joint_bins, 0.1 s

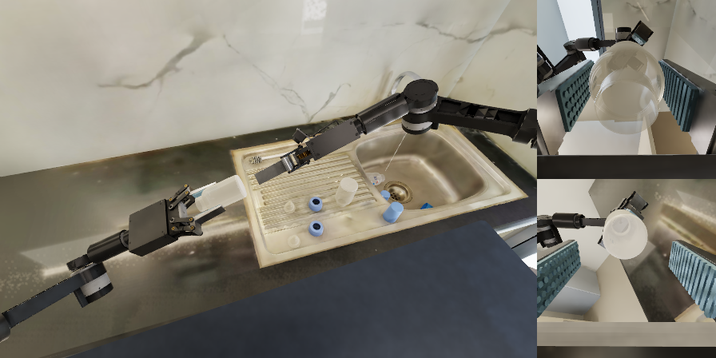R joints -16 16 -105 151 54 -38, 433 -104 278, 2 91 -41, 62 -33 -71, 75. L joints 46 57 -66 -13 -71 142, 436 2 237, 0 -95 31, 100 0 0, 52. Torso joints 378. Base. Head -17 53. Camera 107 -16 709, 58 -18 -79, -30 -95 0

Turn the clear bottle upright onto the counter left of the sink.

134 121 118 108 126 157 215 121 113 111 140 145 115 141 128 128 128 128 128 128
